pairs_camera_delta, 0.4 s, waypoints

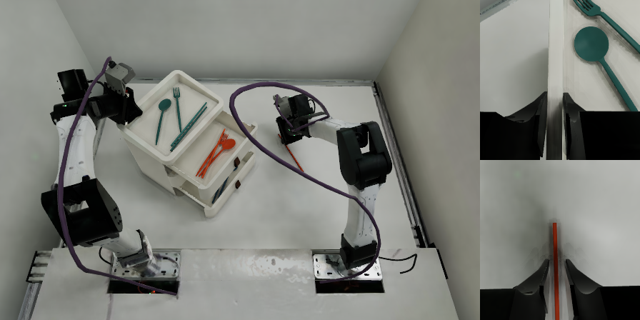R 171 -79 1131, -24 -1 97, 90 -36 22, 14. L -306 -151 887, 48 -35 81, 83 48 -28, 16. Camera 964, 2 -50 -87

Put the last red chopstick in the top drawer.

R: position x=+0 y=+10 z=+11 rotation rx=-2.2 ry=+0.6 rz=-0.4 grip=-1 | L: position x=+0 y=+0 z=+0 rotation rx=-0.1 ry=+0.0 rz=+0.0 grip=-16
